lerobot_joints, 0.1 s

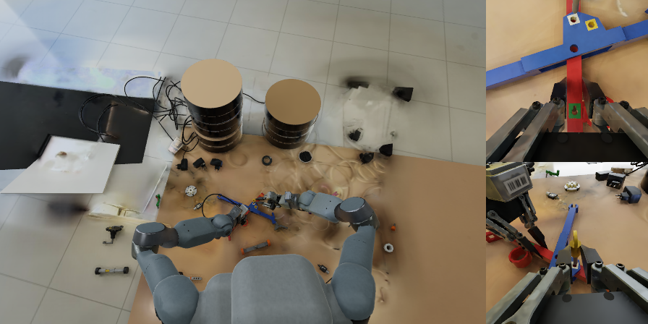R joints -8 62 -95 51 67 34 -25, 458 -29 86, 20 84 -51, 97 -23 0, 13. L joints 19 -58 75 -78 -70 14 -17, 405 30 21, 35 -37 -86, -70 -71 2, 18. Camera 66 52 1517, 40 -2 -92, -5 -100 0
{"right_j1.pos": -7.7, "right_j2.pos": 62.4, "right_j3.pos": -94.9, "right_j4.pos": 51.0, "right_j5.pos": 67.3, "right_j6.pos": 34.0, "right_j7.pos": -25.3, "right_grip.pos": 13, "left_j1.pos": 18.8, "left_j2.pos": -58.2, "left_j3.pos": 75.2, "left_j4.pos": -77.6, "left_j5.pos": -70.4, "left_j6.pos": 14.1, "left_j7.pos": -17.0, "left_grip.pos": 18}

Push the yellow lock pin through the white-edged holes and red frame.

{"right_j1.pos": -8.5, "right_j2.pos": 62.9, "right_j3.pos": -94.7, "right_j4.pos": 49.9, "right_j5.pos": 67.5, "right_j6.pos": 34.4, "right_j7.pos": -25.5, "right_grip.pos": 0, "left_j1.pos": 18.8, "left_j2.pos": -58.2, "left_j3.pos": 75.2, "left_j4.pos": -77.6, "left_j5.pos": -70.4, "left_j6.pos": 14.1, "left_j7.pos": -17.0, "left_grip.pos": 0}
